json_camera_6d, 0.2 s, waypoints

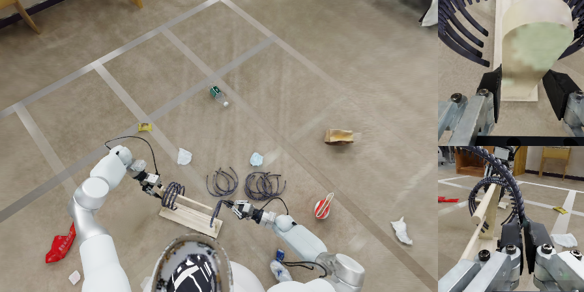R 17 256 1286, -92 -34 17, 38 -85 36, 4. L -277 244 1380, 53 66 53, -36 74 -56, 38. Camera 1510, 2 -45 -89
{"right": {"position": [0.017, 0.256, 1.286], "rotation": [-0.022, -0.401, -0.916, 0.382, -0.850, 0.363], "gripper": 0.004}, "left": {"position": [-0.277, 0.244, 1.380], "rotation": [0.764, -0.109, -0.636, -0.363, 0.742, -0.563], "gripper": 0.038}}

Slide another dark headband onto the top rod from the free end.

{"right": {"position": [0.006, 0.263, 1.307], "rotation": [-0.025, -0.406, -0.914, 0.388, -0.846, 0.365], "gripper": 0.000}, "left": {"position": [-0.277, 0.244, 1.380], "rotation": [0.765, -0.108, -0.635, -0.363, 0.742, -0.564], "gripper": 0.000}}
